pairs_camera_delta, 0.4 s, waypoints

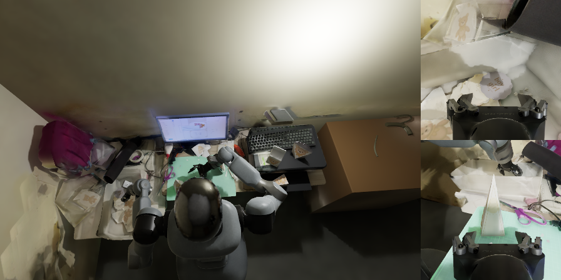R -128 246 1407, -76 53 37, -35 -82 45, 76. L -578 353 1462, -63 27 73, 22 -83 51, 87. Camera 1439, -2 -47 -88

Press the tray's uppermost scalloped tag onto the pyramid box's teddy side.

R: position x=-5 y=+3 z=+0 rotation rx=+0.0 ry=-0.2 rz=-0.4 grip=-15 | L: position x=-5 y=+0 z=+4 rotation rx=+0.1 ry=-0.2 rz=-0.4 grip=+1
